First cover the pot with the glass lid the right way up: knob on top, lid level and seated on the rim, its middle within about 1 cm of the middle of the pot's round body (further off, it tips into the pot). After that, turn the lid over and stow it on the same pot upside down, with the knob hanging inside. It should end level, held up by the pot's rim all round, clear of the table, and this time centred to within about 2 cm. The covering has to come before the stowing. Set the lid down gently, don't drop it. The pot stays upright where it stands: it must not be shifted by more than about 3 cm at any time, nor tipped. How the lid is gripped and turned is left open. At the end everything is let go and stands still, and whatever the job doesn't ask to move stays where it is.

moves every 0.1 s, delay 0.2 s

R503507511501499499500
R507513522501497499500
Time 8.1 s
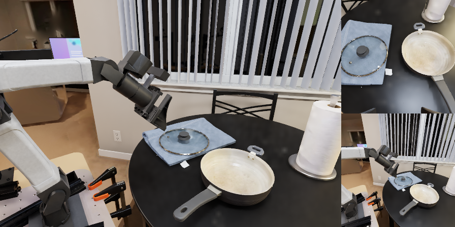C524 R489577396558569542558502418075

R507524530501496500500
R507538532498496503500
R506546531497497505500
R504551529496498506500
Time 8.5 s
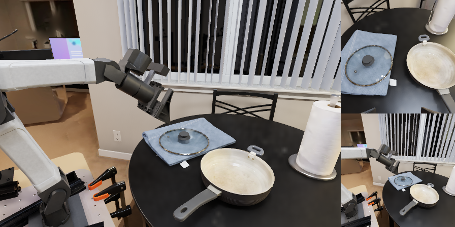C524 R493575406562561550562502422075

R505551529497498505500
R504549528497498505500
R504550528496498505500
R504550528496497505500
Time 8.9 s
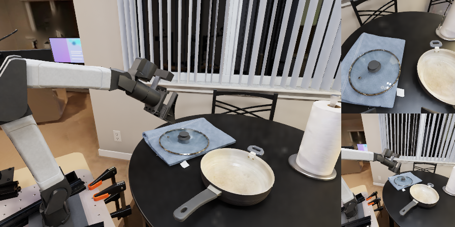C524 R497583418560558555566502425075

R504550527496497504500
R504549528496497504500
R504547529497497504500
R504546529497497503500
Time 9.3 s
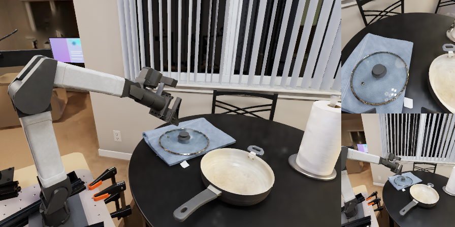C524 R500592429558557558570502428075

R507541531498497502500
R508536533499497501500
R509532534499496500500
R509533534499496500500
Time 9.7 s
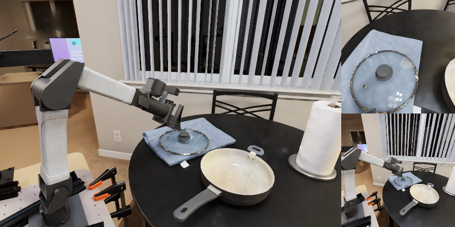C524 R503603440555557561573502432075

R509534534499496500500
R507535532499496501500
R503530522498497501500
R502527518498497501500
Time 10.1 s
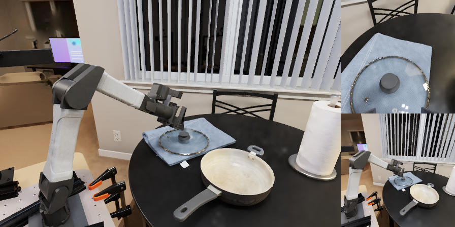C524 R506609451555554564575502434075

R503524517498497501500
R503523518498497501500
R501525515498497501500
R499525512498497501500
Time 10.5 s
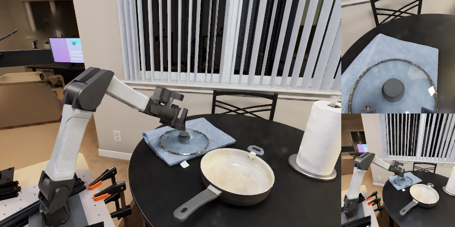C524 R508612457554553566576502436075

R499524510497497501500
R498523510497497501500
R498522510497496501500
R498522510497496501500
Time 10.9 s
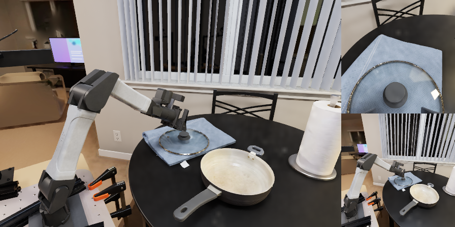C524 R509615460554551567577502436075

R498522509497497502500
R497522506497497502500
R495521504497497502500
R495520503497497502500
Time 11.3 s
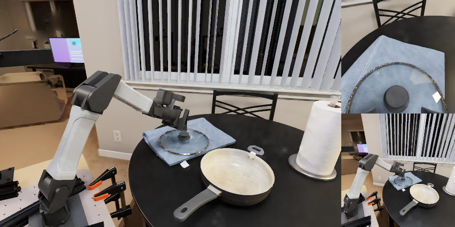C524 R510615462554551567578501437075

R495520503497497502500
R495520503497497502500
R495520503497497502500
R495518501497498502500
R496510501
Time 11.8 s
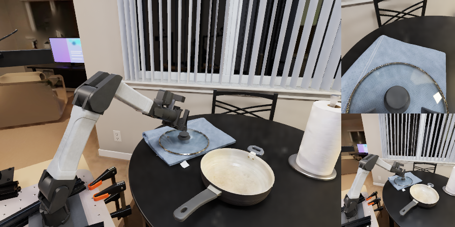C524 R510618462553552567578501438075

R498503500
hold
hold
hold
